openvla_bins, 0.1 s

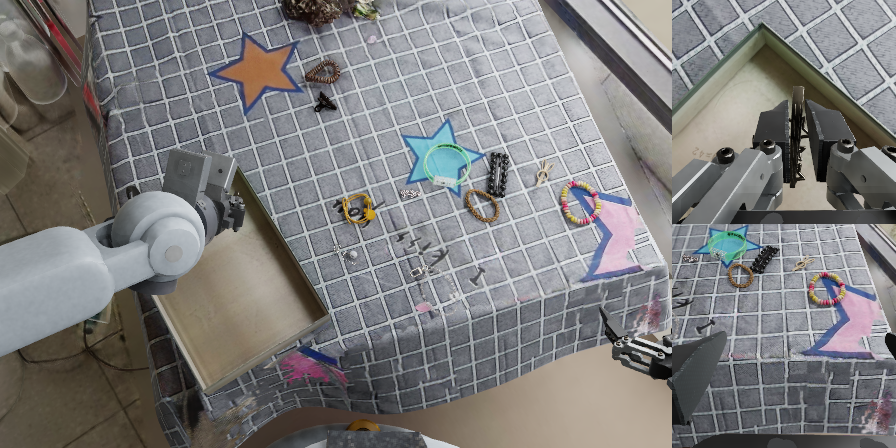R 385 97 821, -20 -56 81, 97 -22 8, 98. L -156 -37 970, 13 -18 98, 97 25 -9, 13. Camera 966, 0 -34 -94

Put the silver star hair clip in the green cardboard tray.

128 128 128 128 128 128 255 125 133 137 126 127 129 68
